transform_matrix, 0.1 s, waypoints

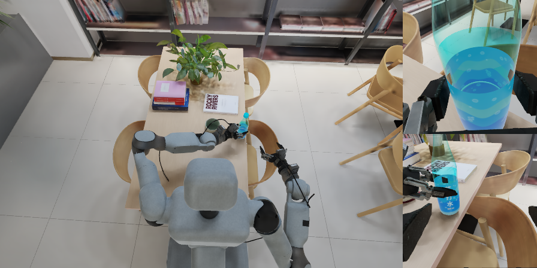R 419 -325 166, 92 28 -27, 28 -96 -2, 100. L 573 -212 82, 53 -76 -38, -82 -58 0, 58. Camera -186 9 1271, 51 3 -86, 4 -100 -2
right matrix: 0.265 0.284 0.922 0.419 0.057 -0.959 0.279 -0.325 0.963 -0.021 -0.270 0.166; gripper: 0.100
left matrix: 0.220 -0.817 0.534 0.573 -0.310 -0.577 -0.756 -0.212 0.925 0.001 -0.380 0.082; gripper: 0.058

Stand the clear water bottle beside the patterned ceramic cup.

right matrix: 0.265 0.284 0.922 0.424 0.057 -0.959 0.279 -0.320 0.963 -0.021 -0.270 0.166
left matrix: 0.214 -0.818 0.535 0.524 -0.302 -0.576 -0.760 -0.158 0.929 0.000 -0.370 0.096; gripper: 0.017
